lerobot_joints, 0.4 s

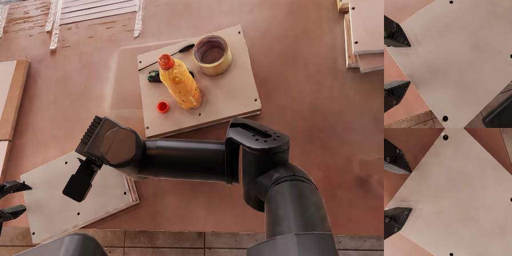R joints -48 -8 72 -87 47 22 74, 435 139 61, 22 28 -93, 65 67 36, 55. L joints -30 82 -50 -90 -20 -28 -42, 408 424 66, 27 -22 -94, -75 56 -35, 54. Camera 76 -241 902, 39 17 -90, -24 -93 -28
{"right_j1.pos": -48.2, "right_j2.pos": -7.6, "right_j3.pos": 71.5, "right_j4.pos": -87.4, "right_j5.pos": 46.7, "right_j6.pos": 21.8, "right_j7.pos": 73.8, "right_grip.pos": 53, "left_j1.pos": -30.3, "left_j2.pos": 82.4, "left_j3.pos": -49.9, "left_j4.pos": -89.9, "left_j5.pos": -20.3, "left_j6.pos": -28.3, "left_j7.pos": -41.8, "left_grip.pos": 52}

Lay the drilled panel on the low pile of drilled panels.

{"right_j1.pos": -49.8, "right_j2.pos": -6.8, "right_j3.pos": 73.1, "right_j4.pos": -86.7, "right_j5.pos": 45.0, "right_j6.pos": 21.3, "right_j7.pos": 71.6, "right_grip.pos": 50, "left_j1.pos": -27.4, "left_j2.pos": 80.1, "left_j3.pos": -45.9, "left_j4.pos": -88.6, "left_j5.pos": -20.2, "left_j6.pos": -30.5, "left_j7.pos": -41.6, "left_grip.pos": 50}
